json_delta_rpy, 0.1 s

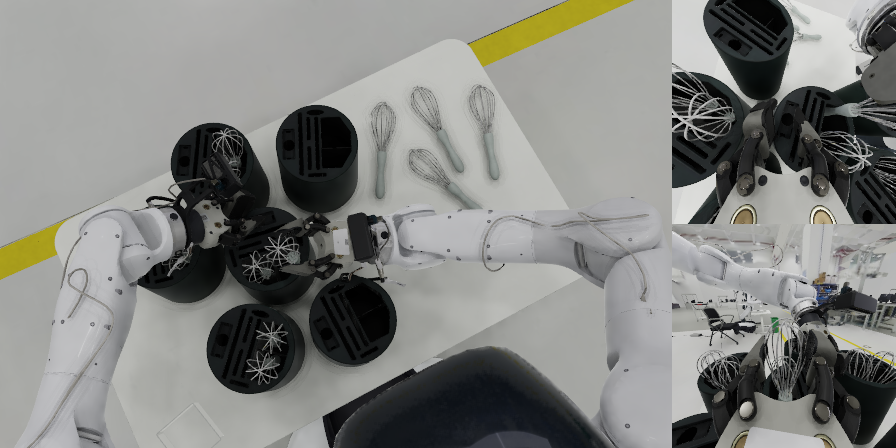R 399 45 322, 25 90 37, 96 -27 0, 51. L 494 63 236, 0 -79 -61, -97 -16 21, 21. Camera 225 34 1227, 19 -9 -98, -42 -91 0

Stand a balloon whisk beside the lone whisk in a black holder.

{"right": {"position": {"x": -0.1, "y": 0.5, "z": -9.0}, "rotation": {"roll": -3.1, "pitch": 0.9, "yaw": 0.0}, "grip": 0.08}, "left": {"grip": 0.18}}
